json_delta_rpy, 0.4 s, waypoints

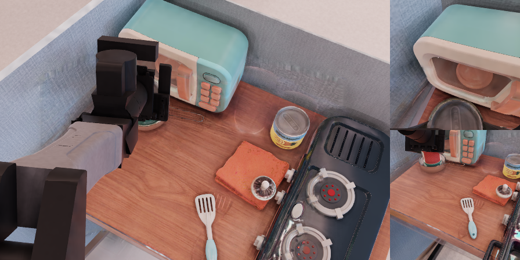R 404 160 63, 76 28 -58, 35 -94 0, 74. Camera 81 -127 749, 40 21 -89, 47 -88 0

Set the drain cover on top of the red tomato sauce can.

{"arm": {"position": {"x": -55.9, "y": -71.5, "z": 51.2}, "rotation": {"roll": -1.4, "pitch": 6.6, "yaw": -5.7}, "grip": 0.83}}
